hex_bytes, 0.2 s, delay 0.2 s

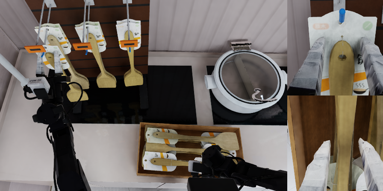R 225 970 119, -40 89 23, 9 -21 97, 36. L -289 545 383, -8 -46 89, 100 1 9, 41. Camera 1042, 0 91 42, 100 0 0

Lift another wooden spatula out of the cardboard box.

80F8097F67F780C803FFF7898048DB7F58BD81094F
